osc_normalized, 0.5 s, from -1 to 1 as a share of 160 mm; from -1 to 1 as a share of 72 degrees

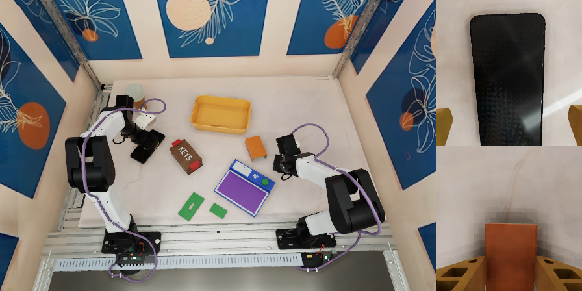R 280 -272 18, 43 -11 -90, -26 -97 -1, 36. L 390 298 61, 21 -13 -97, -51 -86 0, 93. Camera -172 -12 961, 51 0 -86, -2 -100 -2

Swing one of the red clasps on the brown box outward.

[-0.003, -0.003, -0.003, 0.003, 0.007, 0.010, -0.15, -0.025, -0.028, 0.106, 0.004, -0.008, 0.153, -0.89]
